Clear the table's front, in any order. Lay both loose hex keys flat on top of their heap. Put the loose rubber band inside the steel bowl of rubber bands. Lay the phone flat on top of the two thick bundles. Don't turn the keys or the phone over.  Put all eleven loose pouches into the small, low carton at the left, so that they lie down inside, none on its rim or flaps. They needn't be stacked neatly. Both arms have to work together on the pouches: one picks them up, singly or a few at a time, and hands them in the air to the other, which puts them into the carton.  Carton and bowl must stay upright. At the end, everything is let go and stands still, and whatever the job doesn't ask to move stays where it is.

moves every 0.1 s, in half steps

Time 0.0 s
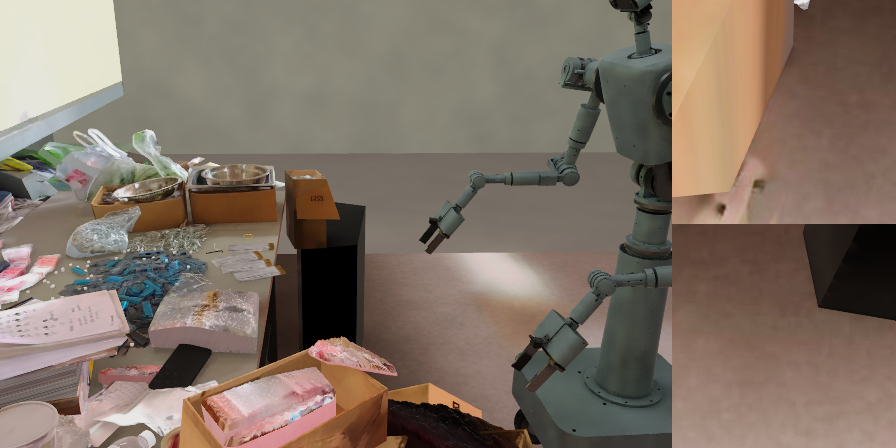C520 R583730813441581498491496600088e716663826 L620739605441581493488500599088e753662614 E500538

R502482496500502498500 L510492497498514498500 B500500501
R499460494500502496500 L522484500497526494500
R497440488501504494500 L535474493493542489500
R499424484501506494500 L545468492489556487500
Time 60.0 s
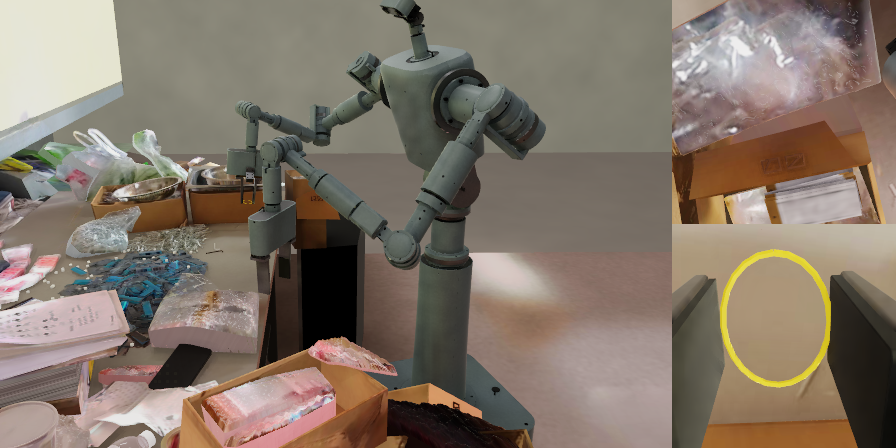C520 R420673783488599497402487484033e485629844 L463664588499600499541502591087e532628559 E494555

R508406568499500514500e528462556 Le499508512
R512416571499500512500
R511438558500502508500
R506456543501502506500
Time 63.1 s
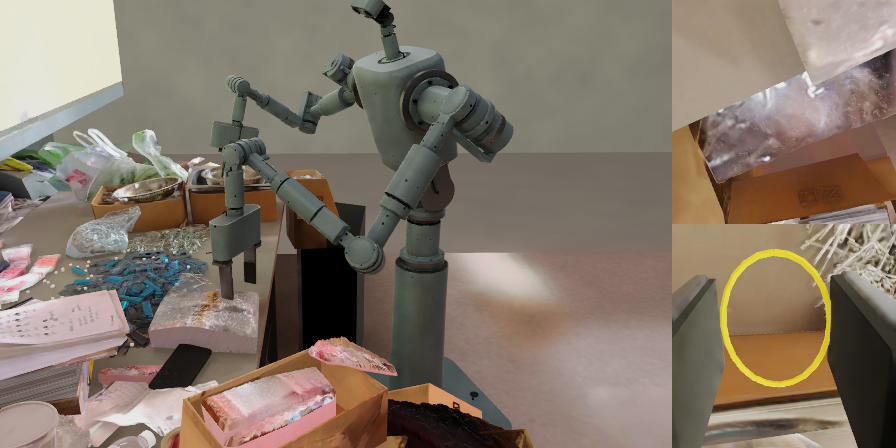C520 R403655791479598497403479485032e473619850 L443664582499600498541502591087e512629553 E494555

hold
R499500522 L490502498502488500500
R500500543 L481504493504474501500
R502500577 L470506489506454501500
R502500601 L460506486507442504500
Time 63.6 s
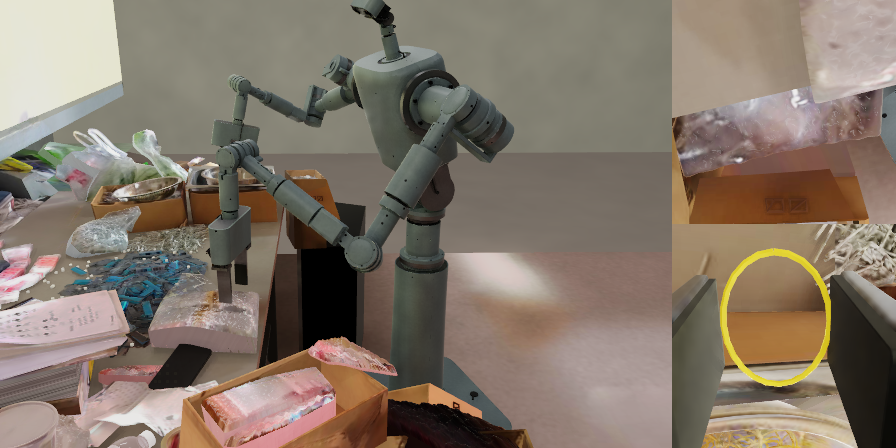C520 R402655801479598496404478483032e479612857 L439665579498600501517499599087e512629556 E494555

R504500622 L458506486509438504500
R506500627 L458508486509436504500
R508500629 L456508485507436504500
R508502629 L456508485507436504500
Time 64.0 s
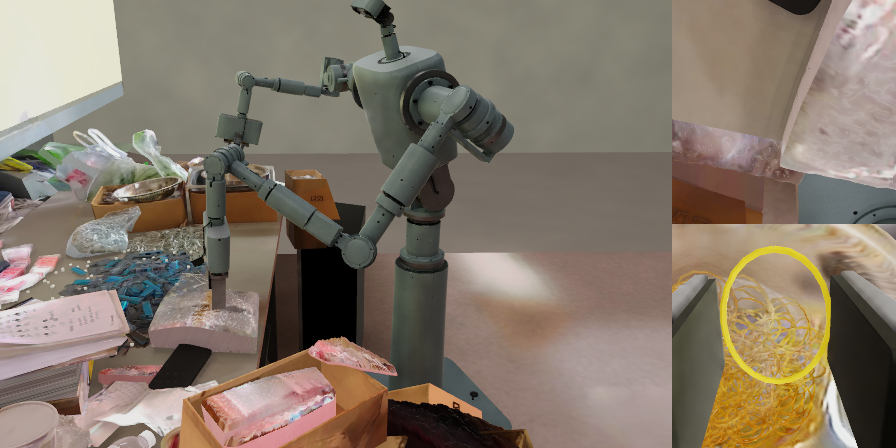C520 R402654827477597496404477484032e495590871 L430666576493600505469493595087e510631562 E494555

R513524618504500493500e544498504 L458508486509436504500e486508542
R513542600500502492500 L458508486509436504500e487506544
R504560554500502490500 L459510490509438504500
R503578521502502484500 L463512489508438502500
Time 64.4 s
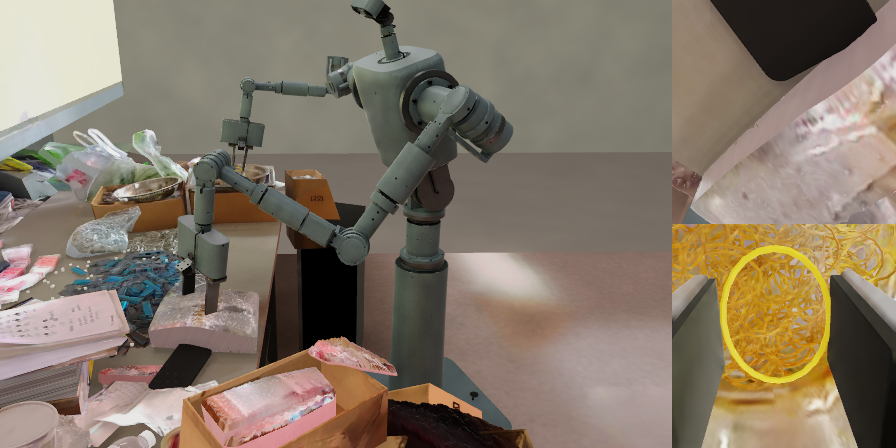C520 R404665843485599497403484484032e500590871 L421669574487599506429486569087e507632570 E494555

R504570511504500484500 L470516489508436502500
R494558509502502490500 L474518490509436504500
R492548492 L478520491509438504500
R495536495 L484524490507438504500
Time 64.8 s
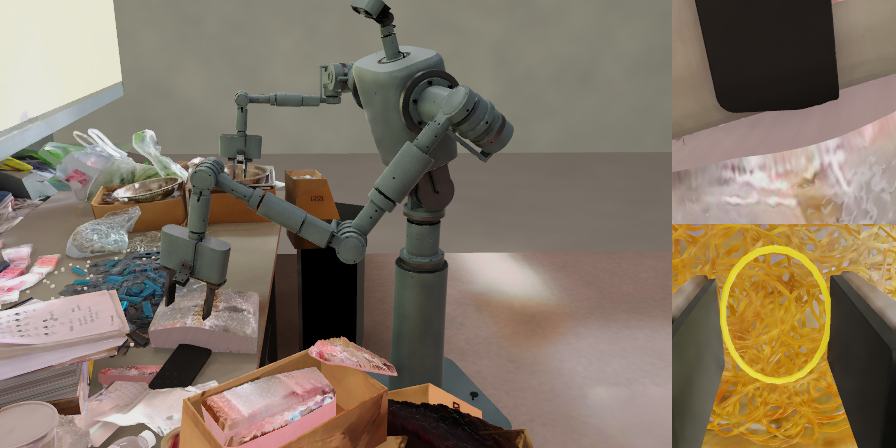C520 R404676844491600498402491484032e495597869 L415672571481598504406480527087e507634576 E494555

R500518498500500500514 L488552489504464501500
R500504500500500500514 L491580488502492500500e522516487
R500502500500500500505 L505578487e527520480
L519564488
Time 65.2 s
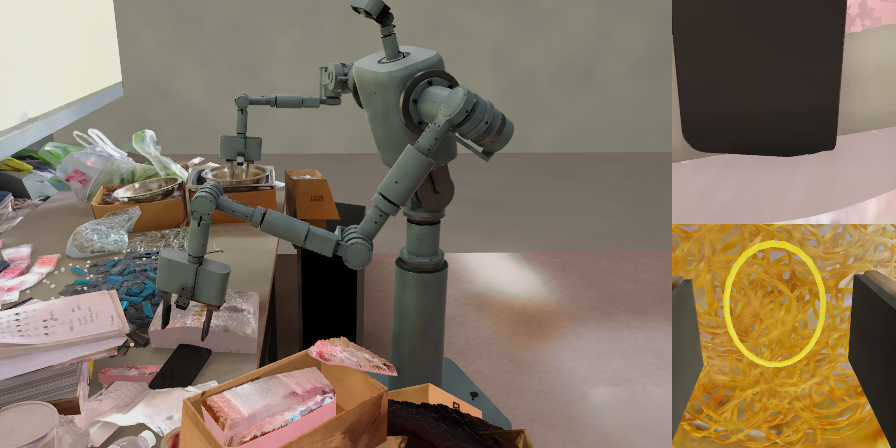C520 R404678844491600498402491484046e495598869 L413686570479598504404479517087e511638577 E494555

L513534497
L506510499
hold
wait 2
R500472500 L497524493
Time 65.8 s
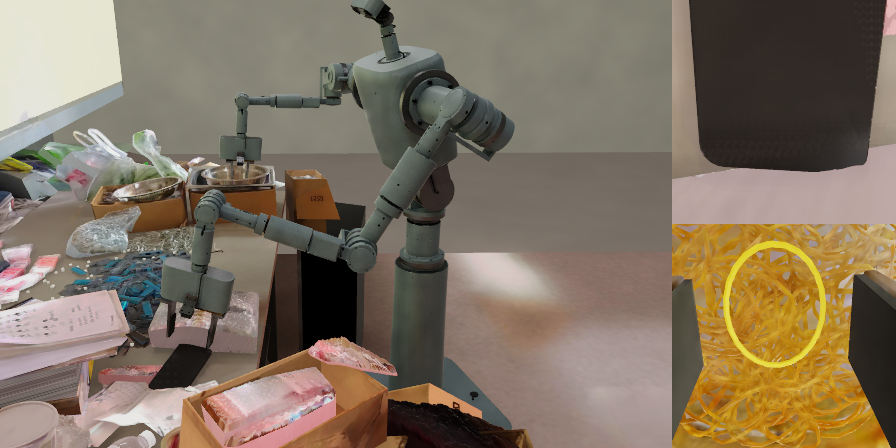C520 R404677844491600498402491484046e495597869 L414689569479598505404479517087e513640577 E494555

R500444500 L495546488
R496414491 L498546489
R495394478 L499538494498500500500
R487416433500498498500 L500534498
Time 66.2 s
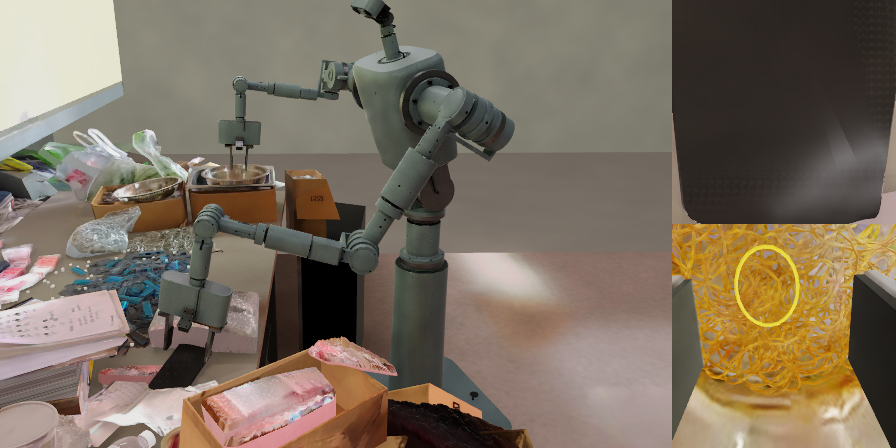C520 R405660841493600499401493485046e491595868 L413698568479598504404479517087e514640576 E494555

R484448394501498496500 L502532500
R474478365498498500500 L496522501499500496500e492490490
R475496361499500498500 L487512501499500494500e476476488
R480508358499498496500 L490502500
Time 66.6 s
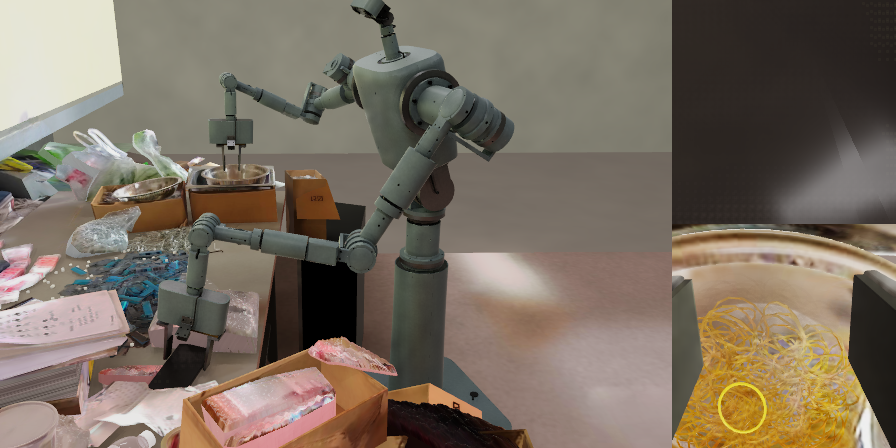C520 R402656815497600499401497485046e474614854 L412702567482598503403482518087e512639575 E494555

R480510358499498496500
R483524362
R484536365499498496500
R488554376e455558401
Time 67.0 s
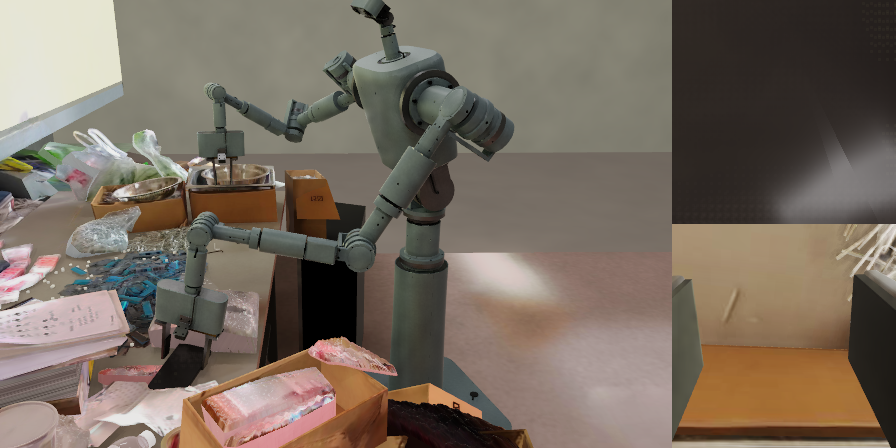C520 R399661790500600499401500484046e460625837 L412702567482598503403481518087e512638575 E494555

R487568380e473558405
R493584389 Le499496487
R495592398 Le499496485
R495592406
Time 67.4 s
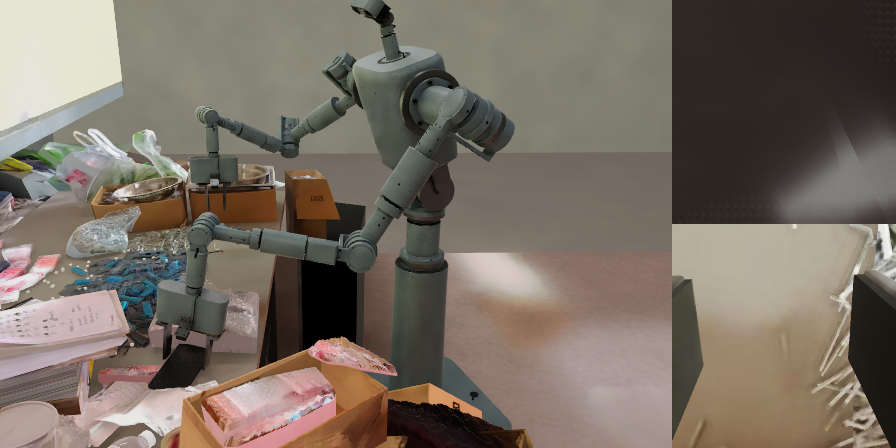C520 R396677767500600499401499484046e456635819 L412702567482598503403482518087e512638574 E494555

R495590408
R498568432e507536436
R501548451e510530449
R502524474
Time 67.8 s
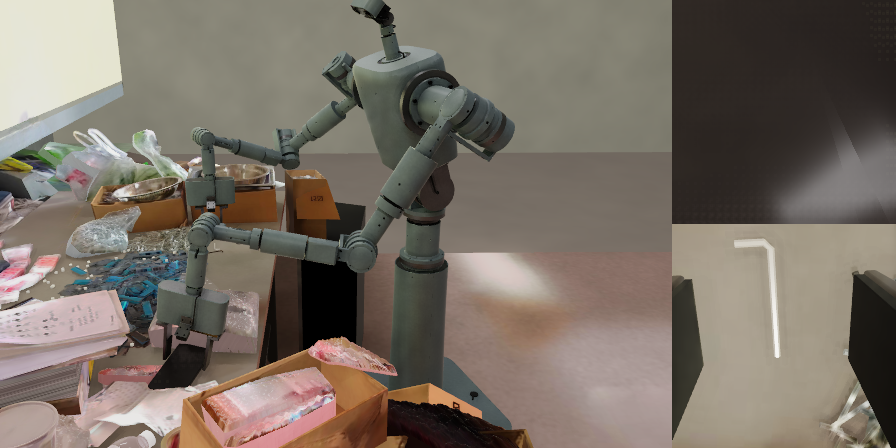C520 R395693751500600499401500484046e457643807 L413702567482598503403482518087e512638574 E494555

R502506492
hold
hold
L498502500499500498500
L496504501
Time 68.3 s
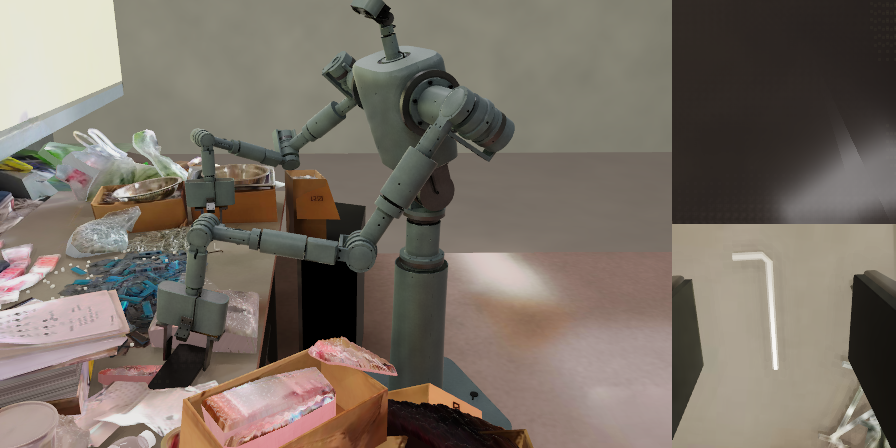C520 R395693750500600498401500484046e457643806 L413703567483599503403483518087e512638573 E494555

L496502501
L496502501500500498500
hold
L498502501499500498500
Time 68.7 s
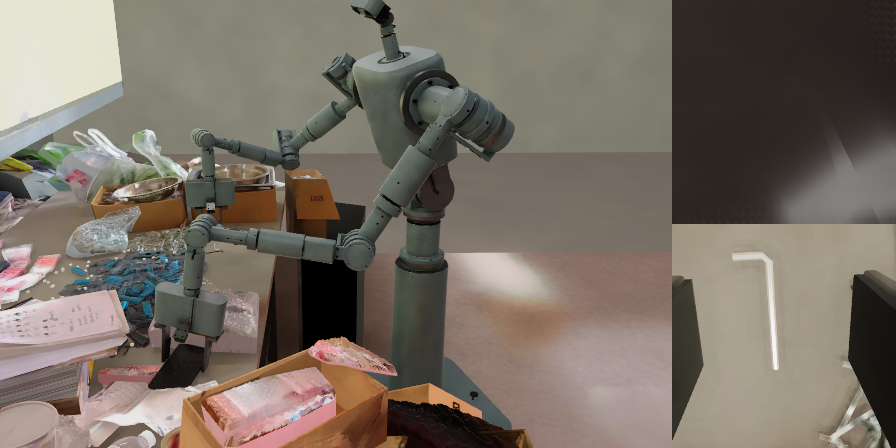C520 R395693750500600498401500484046e457643806 L412703566484599502403484517087e511637573 E494555

L498504501499500496500
L496502501
L494500501499502498500
L498504501499502494500
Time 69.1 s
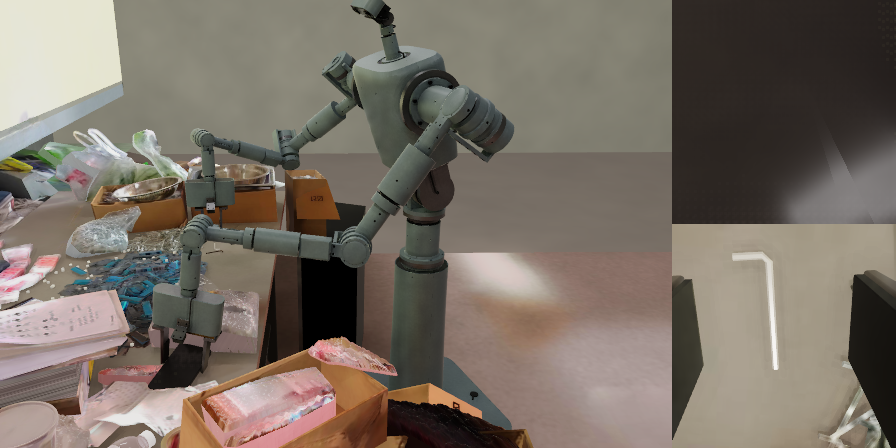C520 R395693750500600498401500484046e457643806 L412704566487599502402487518087e509635573 E494555

L498504501498500491500e480478491
L498502500497500493500e481478491
L499504498497500493500
L498504500498500491500
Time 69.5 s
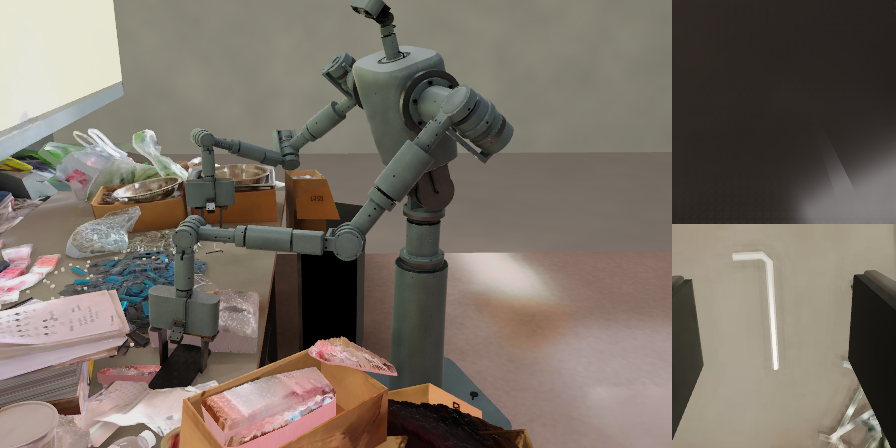C520 R395693750500600498401500484046e457643806 L411705566492600500402492518087e504630572 E494555

L499504498498500491500
L498504500498500491500
L500502500498500489500
L500502502498500489500
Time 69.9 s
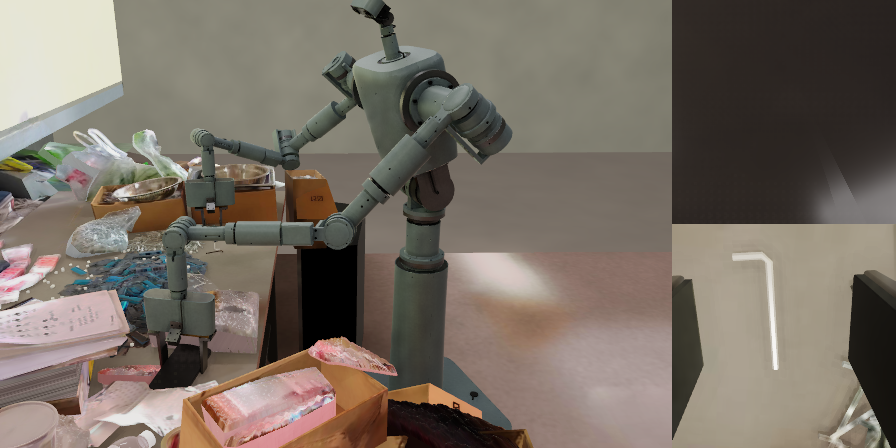C520 R395693750500600498401500484046e457643806 L411706566499600499402499517087e499625574 E494555

hold
hold
hold
hold
hold
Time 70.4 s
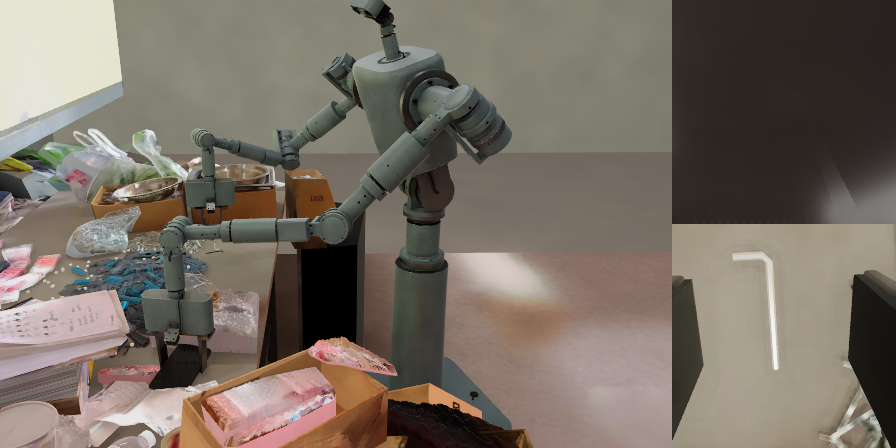C520 R395693750500600498401500484046e457643806 L411706566501600499402501517087e497622574 E494555

R500518510502500500477 L500500498500500500482
R498534518502498500477 L499500498500500500482
R501544521500498500491 L498500500500500500484
R500546518 L500500500500500500485
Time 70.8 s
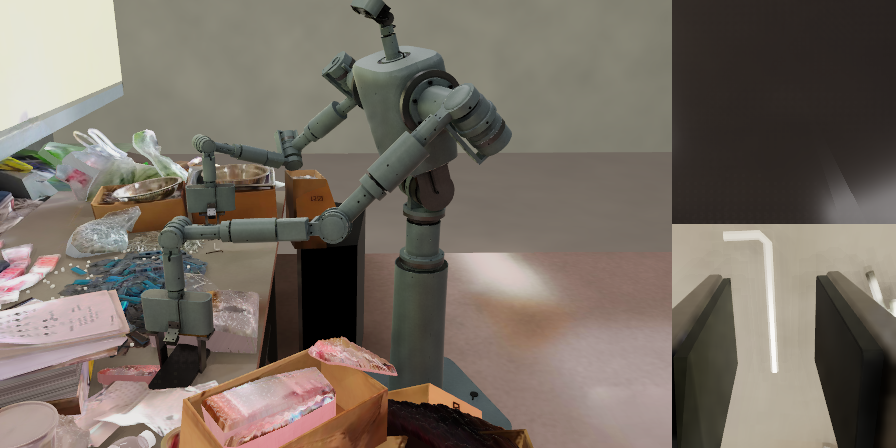C520 R394700753499600499402499483024e460644808 L411706566501600499402501517086e497622574 E494555

R501538513 L500474500500500500485
R503530505 L500448500
R502522500e513512491 L498440500
R502518500e511510488 L498442500
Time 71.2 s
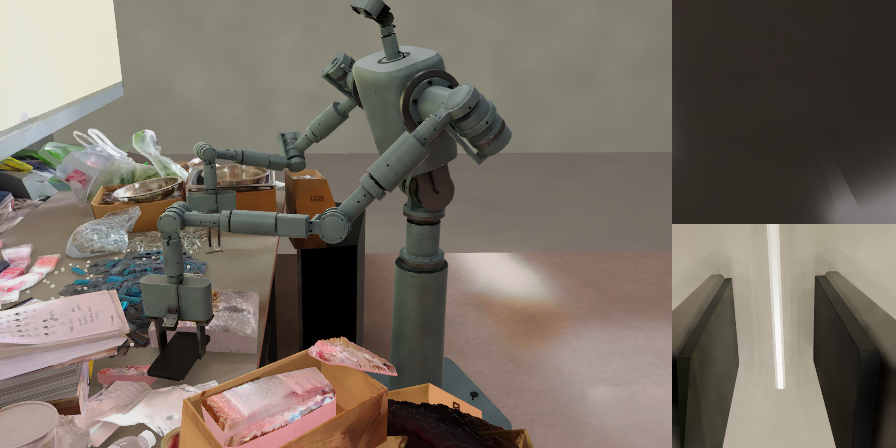C520 R395706755500600499402500483023e462646808 L411696568501600499402501519086e497622574 E494555

R500510498500500500484 L498468500
R500502500500500500484 L496492499
R500500498500500500488
R500500498500500500493 Le503498488
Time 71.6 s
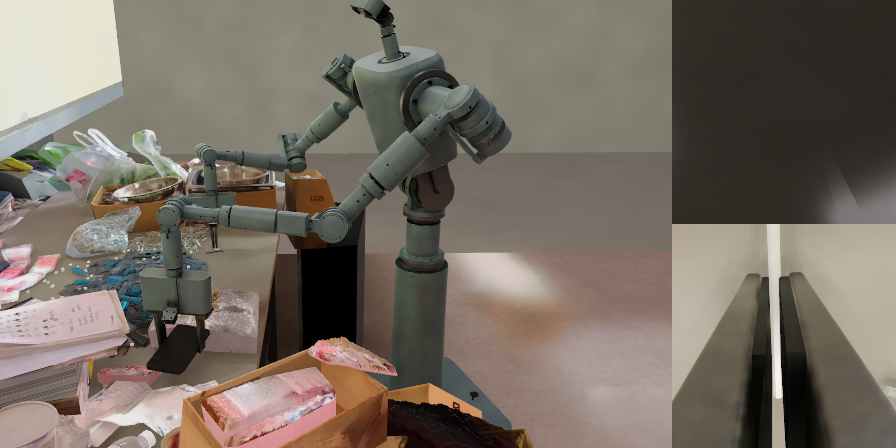C520 R395707755500600499401500483002e463646807 L411694568501600500402501519086e497621574 E494555

R500494500 Le503498486
R500488502
R500472502
R500458500
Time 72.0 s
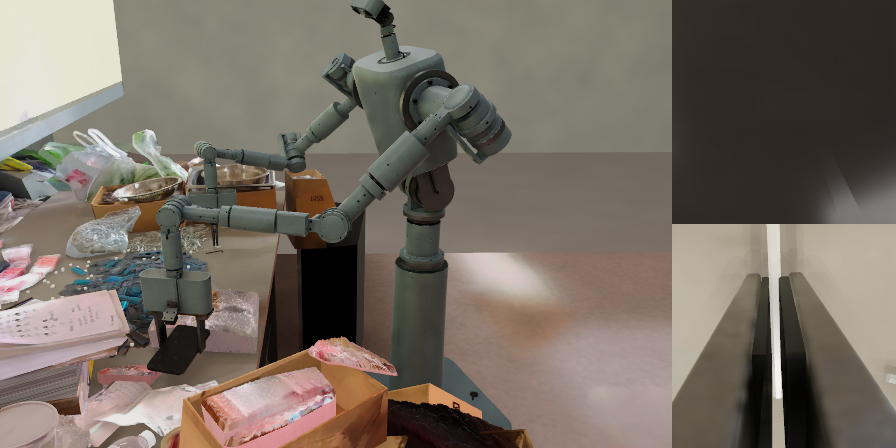C520 R395703755500600500402500483002e462646808 L411694568501600500402501518086e497621572 E494555

R498454500
R499454498
R498474500
R498492500e500504490
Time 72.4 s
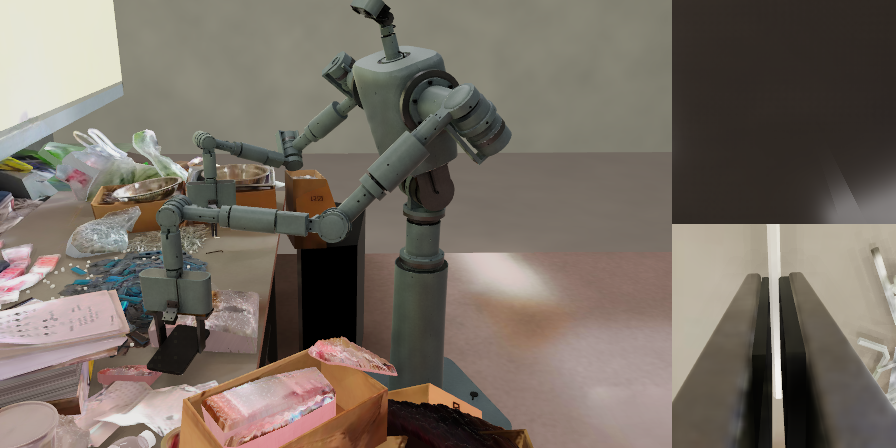C520 R395696755500600500402500482002e460644808 L411694568501600500402501518086e497621572 E494555

Re502506490
hold
hold
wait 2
R473498508 L500476500
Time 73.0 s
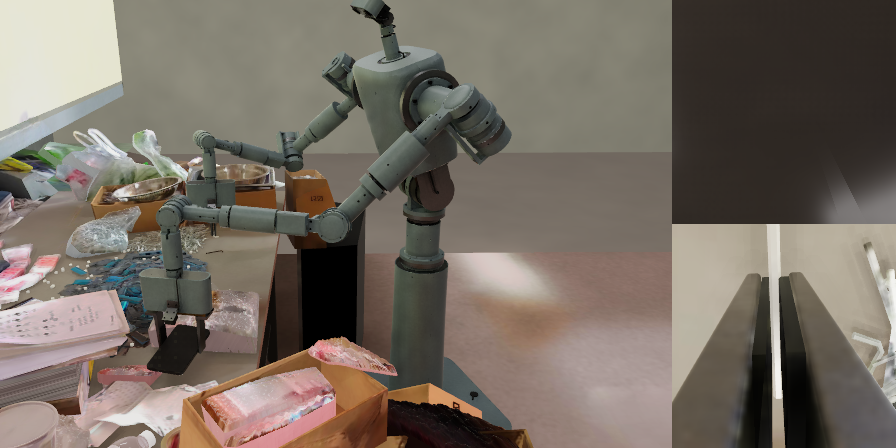C520 R394696756500600499401500483002e459644806 L411693568501600500402501518086e497621572 E494555

R449496515 L500452500
R416492525 L501440513500508502490
R390490531 L507438524500514502490
R385490534 L514462546500534500490
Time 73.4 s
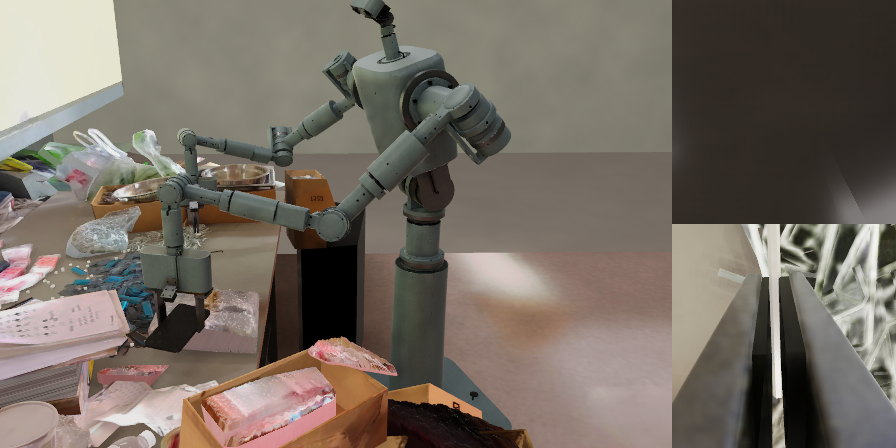C520 R376695761500600499402500483002e450638803 L411681571500600499404500527086e497620572 E494555

R390488532e438456450 L520486562500554500490
R427510520e464478454 L524498573500560500490
R462532503 L525502576500558500490
R487538503 L527504578500558500490
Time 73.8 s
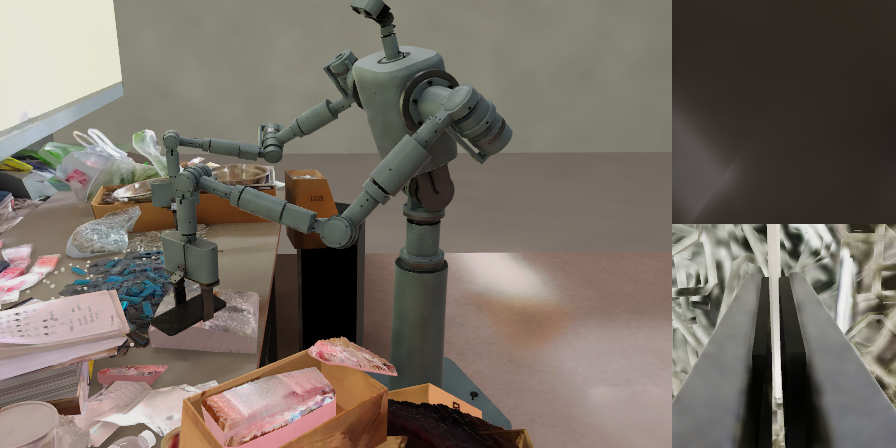C520 R362699765500600499401500483002e443634796 L417680585500600499424501565086e499625573 E494555

R500534502 L527506578500560500490
R502518499500500500514 L525504578500558500490
R502504499500500500513e505508481 L525504576500556500490
Re505508479 L520514556500544500490
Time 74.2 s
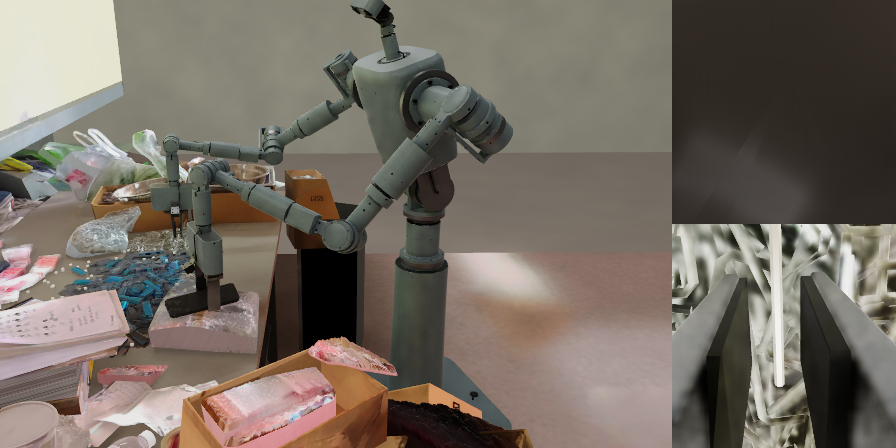C520 R361701765499600500401499483015e444635794 L422681601500600499457501590086e501628575 E494555

R501502496 L513522540500530500490
L508530518500514500490
L503536505
L502530500
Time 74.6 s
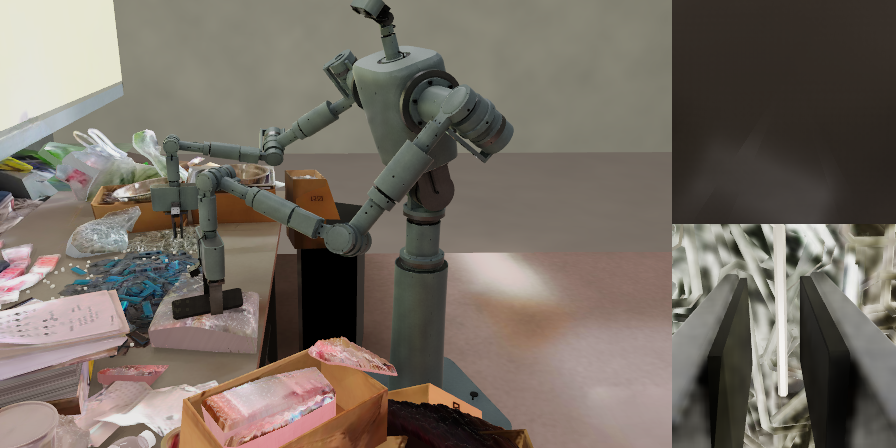C520 R362701765499600499401499483015e444635793 L423687605499600499466501594086e502630576 E494555

L502524500
Re502506482 L502512500500500500514
Re503506480
R501500496
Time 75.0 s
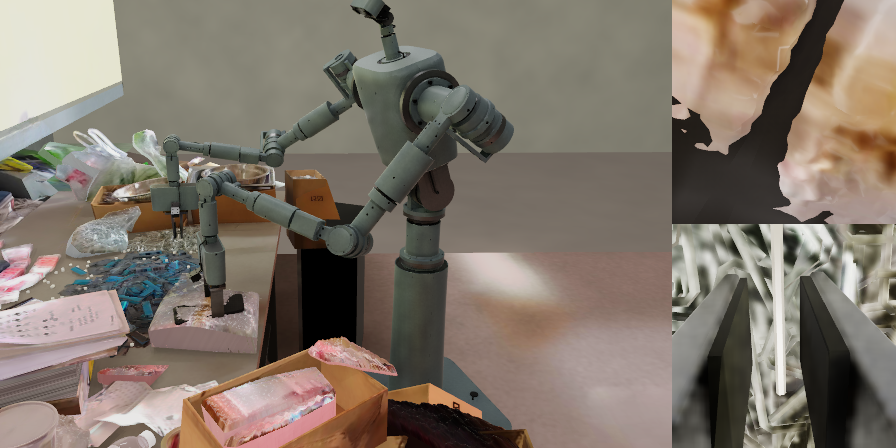C520 R362701765499600499401499483015e445636791 L423689605499600499466501594089e503631577 E494555

Le496494493
Le496494493
hold
hold
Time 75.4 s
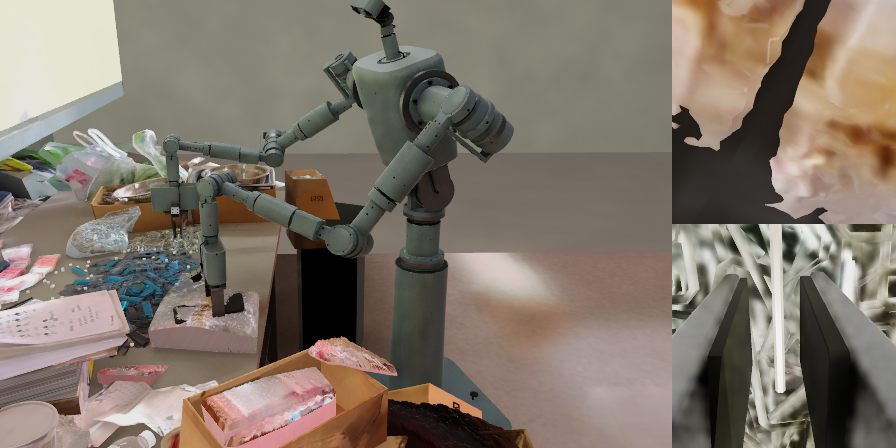C520 R361701765499600499401499483015e445636791 L423689606500600499466501594088e503630576 E494555

hold
hold
R503474497 L500486500
R505448495 L498472500
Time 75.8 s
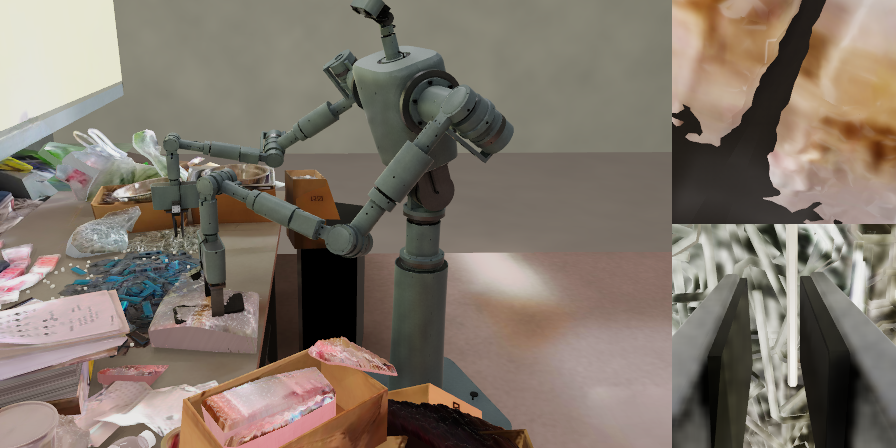C520 R363698765500600500402500482015e445636790 L423687606499600499466500594088e502630576 E494555

R518452486500520500531 L498454500
R531464474500542500531 L500438500
R546484464500556500516e531532464 L523428497
R556502456500562500500e541542456 L549422493
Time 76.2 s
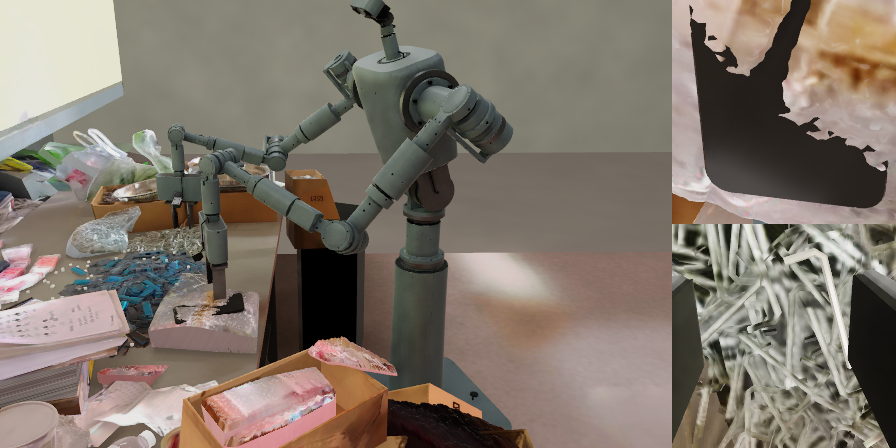C520 R370692759500600500401500517046e448640787 L426673606499600499466501594088e501628575 E494555

R559508450500564500500 L576432491
R559506452500562500500 L595442488
R558506454500562500500 L580460490
R560506455500564500500 L557472495
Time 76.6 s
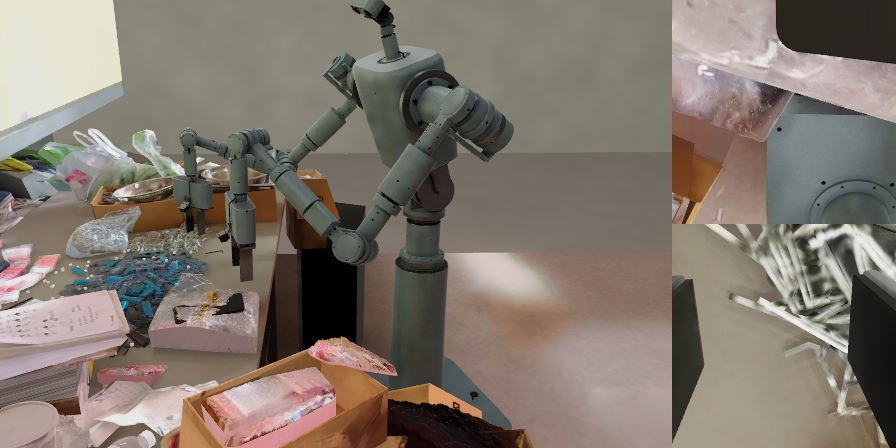C520 R382693750500600501421500561046e457647778 L443662603499600499466501594088e507633571 E494555

R558506454498562500500 L527488498
R556506454498560500500 L506498499
R545506465500546500500
R533504473500532500500
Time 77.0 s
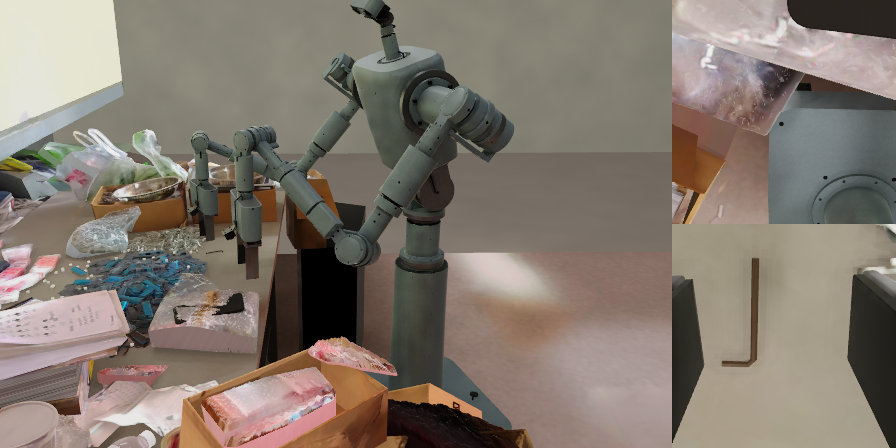C520 R392694742500600500451500587046e466652769 L446661603499600499467501594088e508634571 E494555

R515502487500516500500
R505502497
hold
hold
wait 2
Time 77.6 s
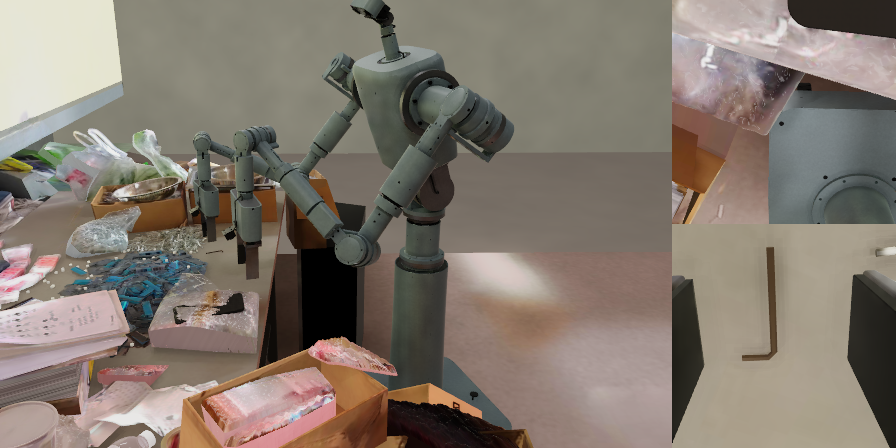C520 R393694741500600500455500589046e468653768 L446661603499600499467501594088e508634570 E494555

R507524504500504500477
R517550506500506502477
R517554506498504500491
R511550505
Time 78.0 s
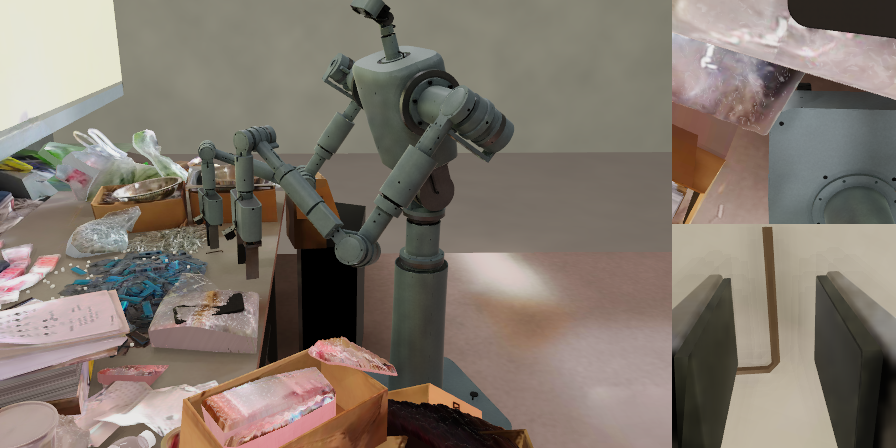C520 R395702742499600500457500590024e473655769 L446661603499600499467501594088e508634570 E494555

R504536501
R504526499
R500512500500500500484
R500502500500500500484
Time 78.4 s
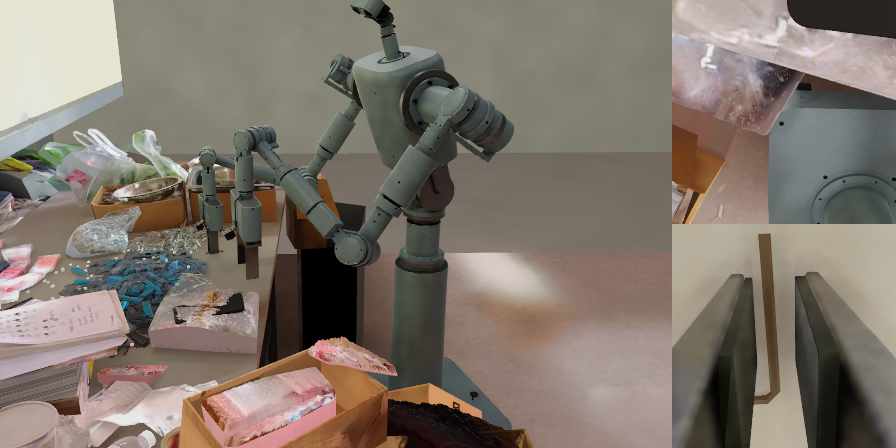C520 R396706742500600499457500590009e474656770 L446661603499600499467501594088e508634570 E494555

R500500500500500500488
R500500500500500500493
R500494500
R500488500
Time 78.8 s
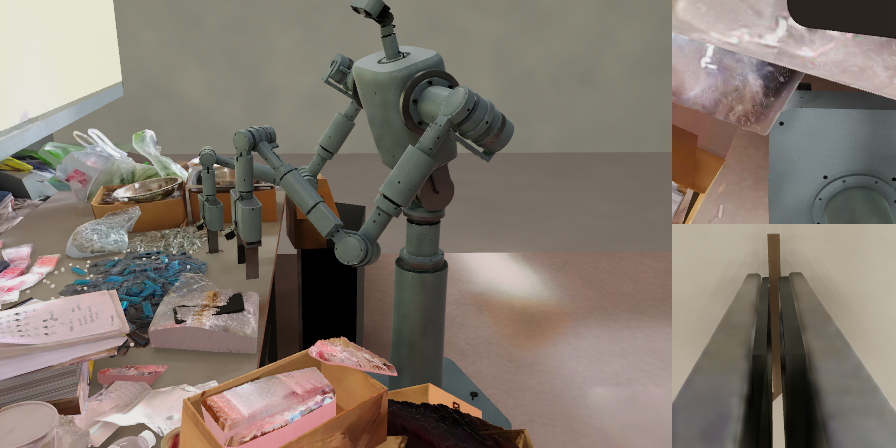C520 R396706742500600500457501590002e474656769 L446661603499600499467501594088e508634570 E494555

R500472500
R500458500
R498454500
R498454500
